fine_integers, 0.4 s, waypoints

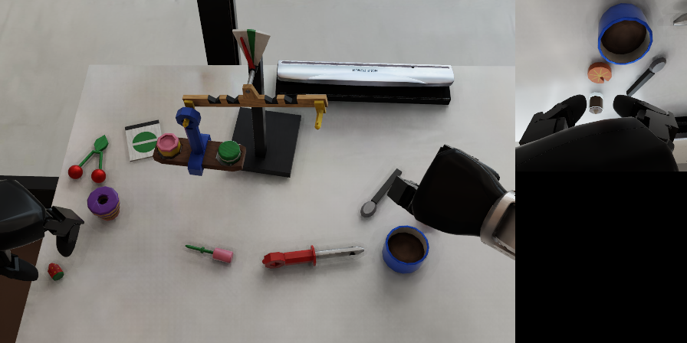R 324 -226 65, 47 -15 -87, 29 96 0, 30, tips -13 59 126, -14 97 123, -48 37 56. L 271 254 32, -27 -22 -94, 60 -80 1, 32, tips 23 65 122, 26 105 128, 51 42 48. Camera -3 -26 708, 50 2 -87, -2 -100 -4
32426,-22597,6520,3868,25982,-1056,3027,-1346,5856,12576,-1394,9683,12324,-4799,3664,5615,27076,25387,3223,28274,9303,-5018,3194,2320,6538,12206,2633,10547,12765,5081,4250,4760

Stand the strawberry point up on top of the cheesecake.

32431,-22589,6523,3887,25983,-1058,3592,-1335,5939,12560,-1371,9602,12307,-4799,3664,5614,26771,25297,725,28383,9360,-5086,2753,2320,6538,12206,2629,10534,12762,5079,4251,4753
